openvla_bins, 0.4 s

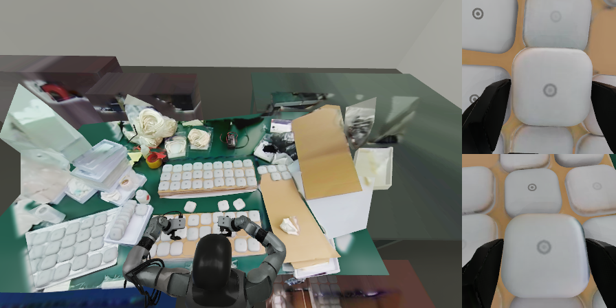R -67 407 946, -77 40 49, 5 -73 68, 64. L -271 417 932, 42 58 70, 11 73 -67, 64. Camera 1029, 1 -65 -76

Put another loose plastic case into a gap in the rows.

124 130 126 131 118 122 166 125 131 126 127 135 135 167
